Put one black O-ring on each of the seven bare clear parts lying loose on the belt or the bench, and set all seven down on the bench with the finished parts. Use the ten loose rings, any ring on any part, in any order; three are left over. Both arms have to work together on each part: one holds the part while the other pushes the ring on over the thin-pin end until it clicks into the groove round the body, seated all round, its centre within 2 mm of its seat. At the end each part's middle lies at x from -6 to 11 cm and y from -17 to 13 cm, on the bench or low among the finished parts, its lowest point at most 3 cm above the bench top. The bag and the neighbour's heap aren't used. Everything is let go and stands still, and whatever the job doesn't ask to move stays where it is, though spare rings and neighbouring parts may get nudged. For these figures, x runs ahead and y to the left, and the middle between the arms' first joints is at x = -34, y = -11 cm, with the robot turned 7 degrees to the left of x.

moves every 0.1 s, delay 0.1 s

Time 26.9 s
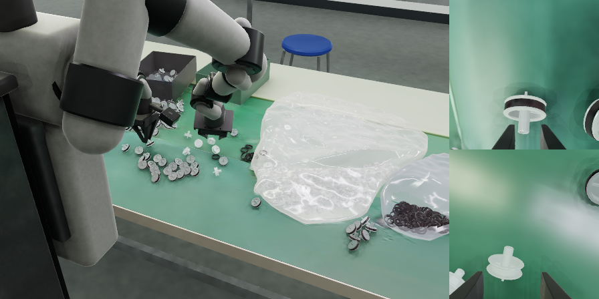C534 R491670516497587549600507494032e504573431 L444671513501600500454501411014e378573479

R494512503e486502509 L501488500501504494500
R495506503 L501484502502507490500
R496501504 L501481504502507487500
R497502501500500501482 L503478507502507486500
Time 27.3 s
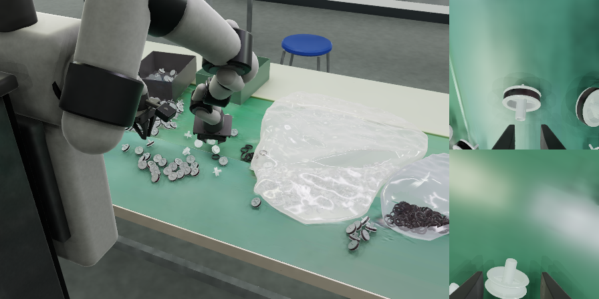C534 R490674517496587548600507495032e500574433 L445667513510600501448506415014e374570478

R499501501500500501482 L502478509503507487500
R499498499500500501491 L503479508503507487500
R498494498500500500494e499490501 L504480507502507487500
R497485495499496501494e503481500 L505481507502507487500
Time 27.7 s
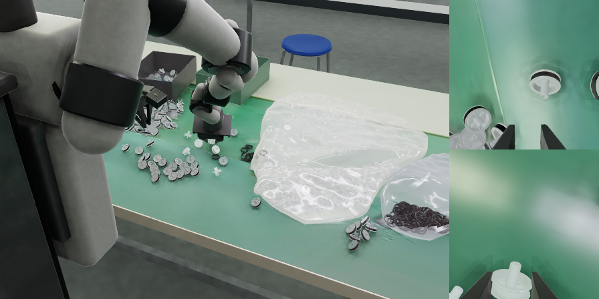C534 R489673517495587548599509494021e501572433 L446657516529596502440520422014e365566475

R498477496499491502494 L505483505502507486500
R488469497499486505504 L505484503501507486500
R487470493497483505500 L504485504501507487500
R484475492496482504500 L504486505502507487500
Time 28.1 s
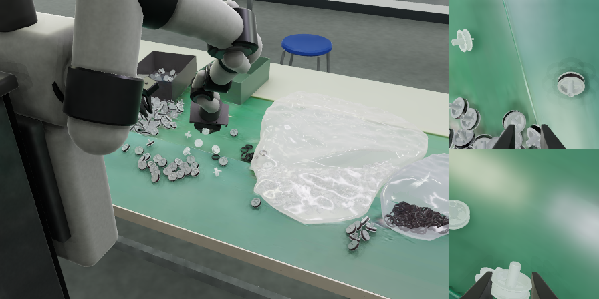C534 R485664516484587546599514508021e502565433 L448652517544590500436531429014e361565474

R481476494497482504500 L502487507502507487500
R479480494497481505500 L502488506502507487500
R480483494497481505500 L503489506502507487500
R483486495497482504500 L504490504502507487500
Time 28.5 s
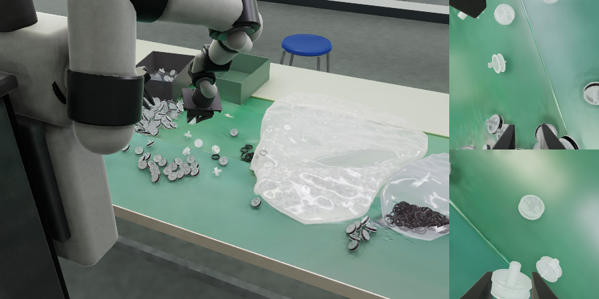C534 R476655515465586537592523533021e502557433 L450646519559581495435544437014e359566473

R482487496497482504500 L505491503502507487500
R482488496497481504500 L507491502502507487500
R484489496497481504500 L507492501502507487500
R486490497497482505500 L510494497502508486500
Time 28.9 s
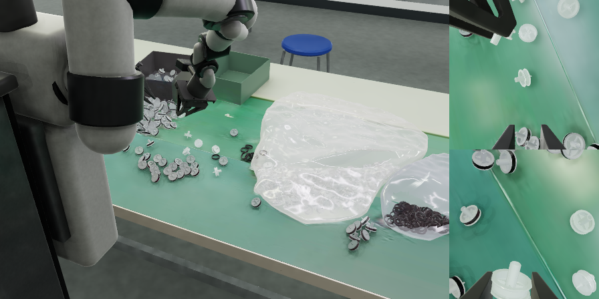C534 R468648513450584521576531556021e498553435 L451642520572569490438557446014e359570473

R487491497497482505500 L509496496502508487500
R492495499499489502500 L507498497501505492500
R492496499499490502500 L506499497501504493500
R493496498498488503500 L507497497501504491500
